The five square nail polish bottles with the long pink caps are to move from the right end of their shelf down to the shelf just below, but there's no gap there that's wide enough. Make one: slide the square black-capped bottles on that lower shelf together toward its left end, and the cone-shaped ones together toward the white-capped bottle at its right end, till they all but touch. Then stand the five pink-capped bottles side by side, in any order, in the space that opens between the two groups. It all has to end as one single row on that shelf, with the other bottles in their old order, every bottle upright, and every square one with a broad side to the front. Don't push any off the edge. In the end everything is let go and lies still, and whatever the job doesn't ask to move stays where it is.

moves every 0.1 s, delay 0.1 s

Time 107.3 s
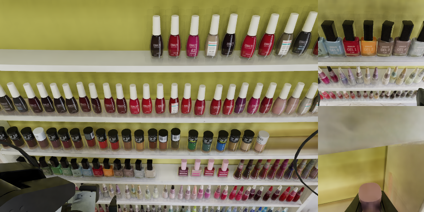C540 R623609352519517597598501480017 L455645327504538593600500496097

R493467471506498497494
R487470465505496497504
R486472467506494496500
R484484472504493496500
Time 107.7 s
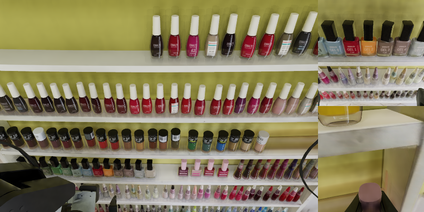C540 R622604346519514597598501481017 L455645327504538593600500496097

R483494472502493498500
R480506482501495499500
R476515492500497500500
R473526499498498502500
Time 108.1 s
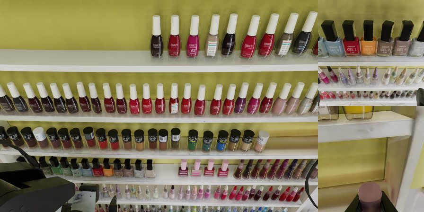C540 R619605339514512598599500486017 L455645327504538593600500496097

R471531499496499503500
R469532498496499503500
R467523497498499503500
R464518497498499503500
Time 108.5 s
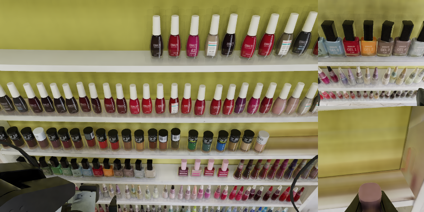C540 R611612339510513599599500489017 L455645327504538593600500496097

R460516497498500503500
R458515497498501503500
R459514497498502503500
R461515496498504503500
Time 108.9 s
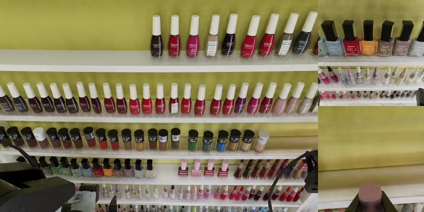C540 R597616340507514599600500493016 L455645327504538593600500496097

R462514495499504503500
R463516494498505503500
R463517494497505503500
R464515494498505503500
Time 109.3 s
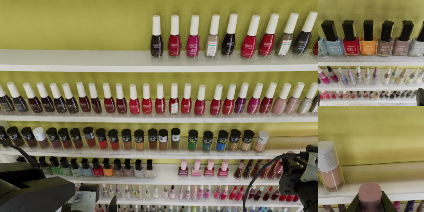C540 R585618340506514599600499494016 L455645327504538593600500496097

R465514493498505502500
R466515493498506502500
R466514492498506502500
R467514492499506502500
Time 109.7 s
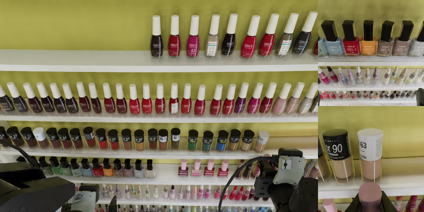C540 R569622341505515599600499495016 L455645327504538593600500496097

R468513492499506502500
R468513492498506502500
R468512492498506502500
R469509493499506502500
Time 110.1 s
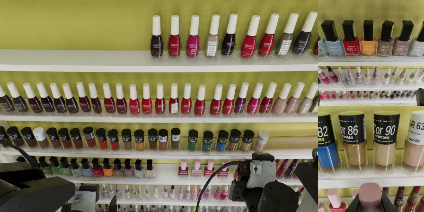C540 R556627341505517598600498495016 L455645327504538593600500496097

R469508495500506502500
R469505498502506503500
R468504499503506503500
R468504498503507503500
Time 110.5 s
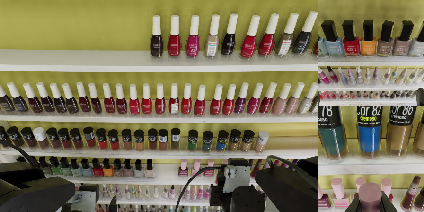C540 R543631340505519598600498496016 L455645327504538593600500496097

R468504497503506502500
R468504497503506502500
R469505497502506502500
R468506497501506503500
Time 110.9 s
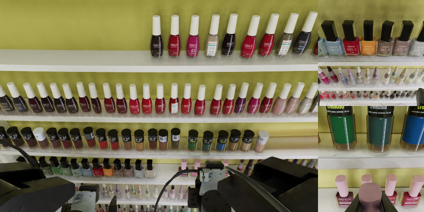C540 R530634341505517598600497495016 L455645327504538593600500496097

R468507496501506503500
R469507496501506503500
R481504496501505502500
R484503496501505502500
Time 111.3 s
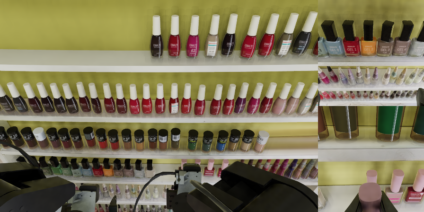C540 R517637341506517598600497495016 L455645327504538593600500496097

R485503496501505502500
R481504495501504502500
R485503495501503502500
R491503499501504502500
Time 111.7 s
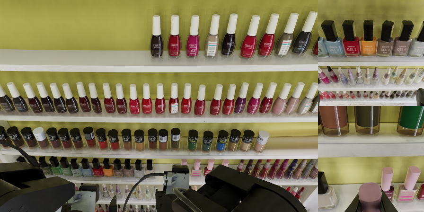C540 R511638342507517598600497493016 L455645327504538593600500496097

R495504502501504502500
R496504502500503502500
R495504501
R495503501
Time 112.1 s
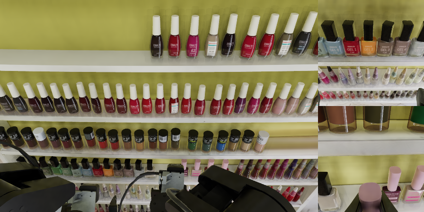C540 R509640344509517598600497492016 L455645327504538593600500496097

R495503502
R495504502
R497502500
R499501497
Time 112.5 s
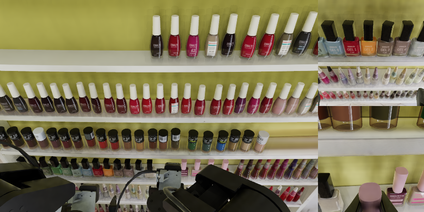C540 R508641345509517598600498492016 L455645327504538593600500496097

R500500496
R499500496
R500500496
R500500496
R499500496
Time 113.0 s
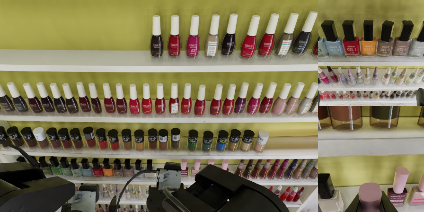C540 R508641346509517598600498491016 L455645327504538593600500496097

R499500497
R500501498
hold
hold
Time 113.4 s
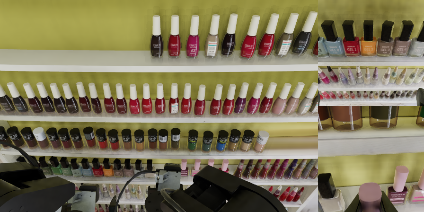C540 R507641345510517598599499490016 L455645327504538593600500496097

hold
hold
R500501512500499499500
R500501526499498499500
R501502535
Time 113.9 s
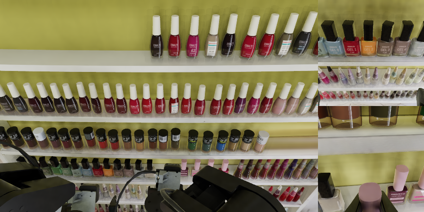C540 R507641345510517598599499490016 L455645327504538593600500496097

R504501539502498500500
R507506531502498499500
R507510522502498499500
R507512514
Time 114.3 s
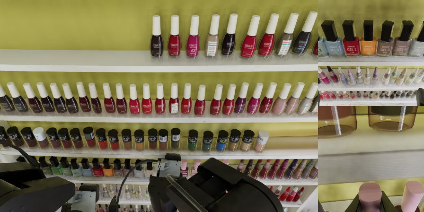C540 R508644355511517598599500489016 L455645327504538593600500496097

R506511511
R501512506
R497511504501499500500
R498506501499499499515
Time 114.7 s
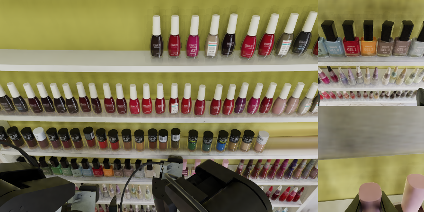C540 R510648357510515598599501490016 L455645327504538593600500496097

R502502499497499498515
R501482485500500499509
R499461471504501502500
R499454466506500504500
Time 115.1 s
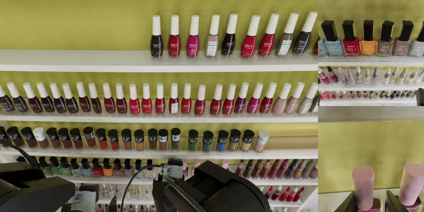C540 R510650354511518598599498489030 L455645327504538593600500496097

R501455468507498506500
R519476475501497505540
R532491480495496503540
R532492482494495504540
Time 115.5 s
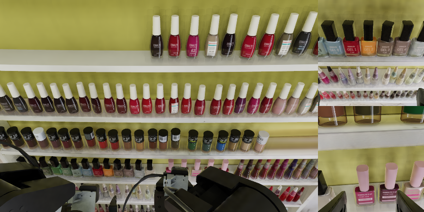C540 R511642344508515599600501491051 L455645327504538593600500496097

R532487484496495505529
R528487482497493505517
R524489482496493504500
R516490488497494503500
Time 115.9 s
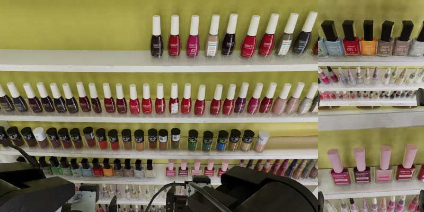C540 R523643335506524597600501494097 L455645327504538593600500496097

R511492492498495502500
R510496493499497501500
R511498494498498501500
R510498495
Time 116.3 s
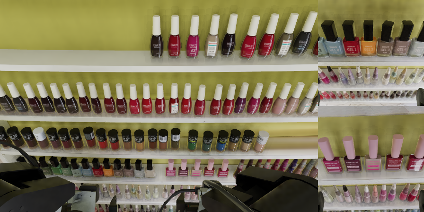C540 R529644330503530595600501497097 L455645327504538593600500496097

R509498496499499500500
R508498496499499500500
R508499496498499499500
R509500496
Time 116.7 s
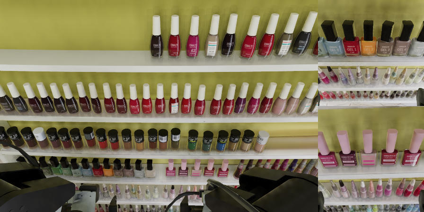C540 R531645329503532595600501497097 L455645327504538593600500496097

R508500497499499499500
R507499497
R505499498
R504499499
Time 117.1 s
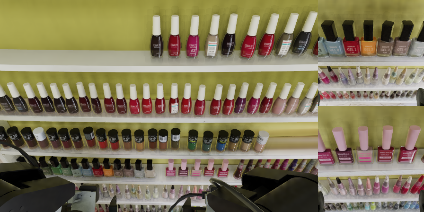C540 R532646327503533594600501496097 L455645327504538593600500496097

R504499499
R504499499
R504499499
R502499500
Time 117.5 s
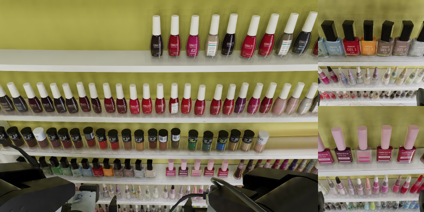C540 R533646327503534594600500496097 L455645327504538593600500496097

hold
hold
hold
R500498500
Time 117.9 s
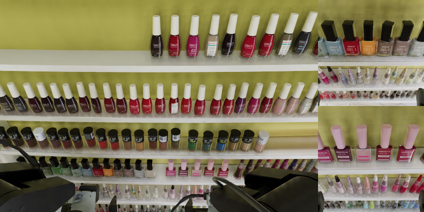C540 R533646327502534594600500498097 L455645327504538593600500496097

R500498500
R500498500
R500498501
hold
R500498501
R500498501
R500498501
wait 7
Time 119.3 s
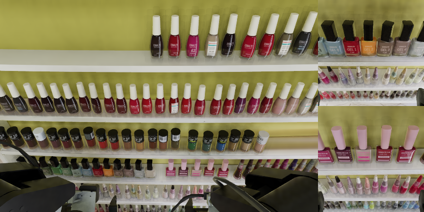C540 R533646327502534594600500498097 L455645327504538593600500496097

hold
hold
hold
hold
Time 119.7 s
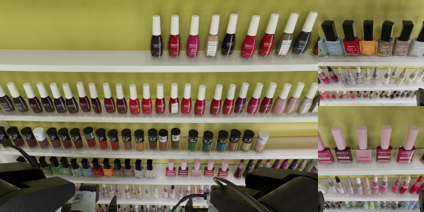C540 R533646327502534594600500498097 L455645327504538593600500496097

hold
hold
hold
hold
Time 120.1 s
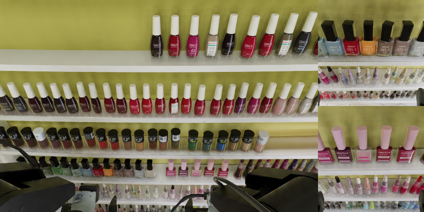C540 R533646327502534594600500498097 L455645327504538593600500496097

hold
hold
hold
hold
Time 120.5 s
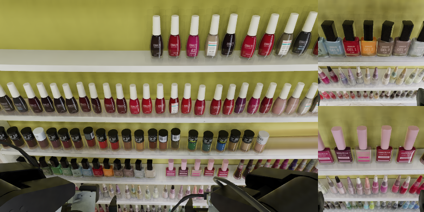C540 R533646327502534594600500498097 L455645327504538593600500496097

done
